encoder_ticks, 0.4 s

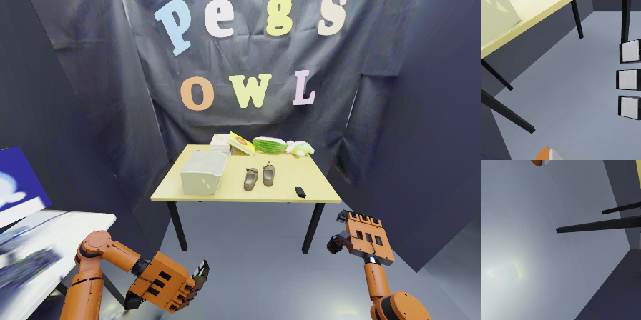R joints 95 -62 -114 -106 -60 51 83, 503 -424 59, 4 17 -98, -30 94 15, 114, tips -129 -30 147, -226 -162 112, -203 -194 108, -175 -220 96. L joints -92 -90 -112 105 -54 -128 -29, 413 278 20, 80 34 -49, 36 -93 -6, 93, tips -132 46 139, -185 153 124, -160 181 123, -132 206 111. Torso joints 553. Base. Head 0 30. Camera 79 2 729, 86 0 -51, 0 -100 0
3132,1345,747,846,1365,2630,2988,114,-129,-30,147,-226,-162,112,-203,-194,108,-175,-220,96,1005,1027,775,3243,1437,594,1724,93,-132,46,139,-185,153,124,-160,181,123,-132,206,111,553,0,0,2048,2048,2390

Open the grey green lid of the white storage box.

3265,1496,838,721,2019,2700,2520,114,-129,-30,147,-225,-162,112,-203,-194,109,-175,-220,96,945,929,875,3262,1440,569,1483,79,-133,50,136,-173,142,127,-147,170,127,-121,194,115,553,0,0,2046,2048,2389
